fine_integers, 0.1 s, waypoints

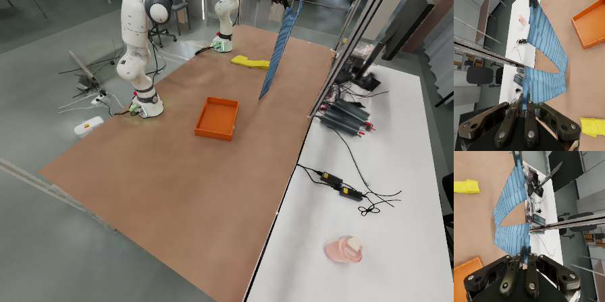R 633 -75 596, 58 22 -78, 81 -5 59, 11. L 630 178 592, 58 -22 -78, -81 -10 -58, 12. Camera 873 -1142 877, -24 53 -81, 88 48 5
63342,-7512,59603,19084,19563,8677,1108,63013,17751,59156,-19636,19104,-8797,1159

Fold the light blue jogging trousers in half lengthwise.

63285,-7443,59722,19016,19636,8729,0,63197,17723,59017,-19641,19117,-8789,23
